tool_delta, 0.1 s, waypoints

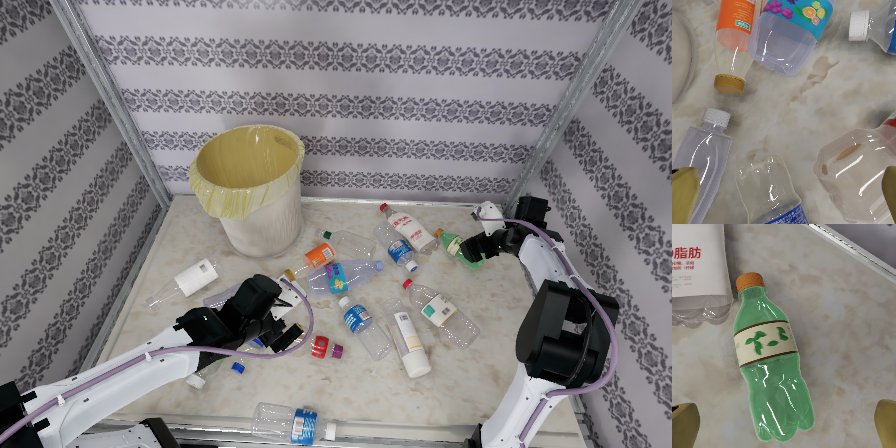R 397 721 562, -11 76 64, 88 -21 42, 86. L -117 704 347, 28 76 59, 67 28 -69, 93. Camera 848, 1 76 65, 100 -1 0

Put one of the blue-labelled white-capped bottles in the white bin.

R482503510526487482499 L483597472481461543477
